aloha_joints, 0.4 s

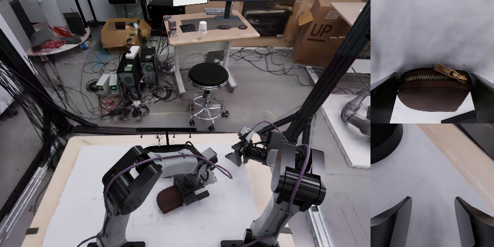R joints -20 105 46 7 -65 -49, 376 -216 56, 55 76 -34, 80 -59 -2, 55. L joints -51 115 73 -53 -2 16, 202 8 12, -3 7 -100, -91 -40 0, 86. Camera -92 -13 809, 65 0 -76, -1 -100 -1
[-0.883, 2.001, 1.272, -0.919, -0.026, 0.275, 0.99, -0.352, 1.835, 0.795, 0.117, -1.135, -0.850, 0.63]

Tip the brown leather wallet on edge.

[-0.869, 1.983, 1.254, -0.924, -0.018, 0.285, 1.00, -0.352, 1.835, 0.796, 0.117, -1.135, -0.850, 0.64]
